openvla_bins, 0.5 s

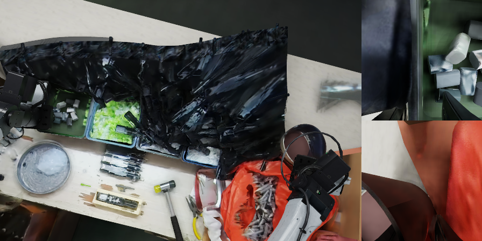R 368 143 843, 35 -8 94, -18 97 15, 29. L -402 -10 836, -3 2 100, 100 7 3, 35. Camera 890, 13 -25 -96

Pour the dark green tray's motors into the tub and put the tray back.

127 132 128 125 128 127 59 128 127 128 128 128 128 51
